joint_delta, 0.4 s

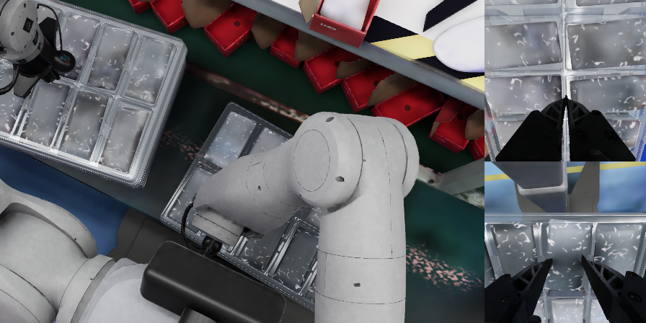R joints -169 114 122 -108 29 20 21, 168 45 21, 0 0 -100, 5 100 0, 53. L joints 121 41 -63 -106 -43 -1 -29, 265 459 148, 0 0 -100, -99 -13 0, 3. Camera 114 -10 1125, 16 8 -98, 43 -90 0

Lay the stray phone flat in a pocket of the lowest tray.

R518494513485504500505513 L500500500500500500500497
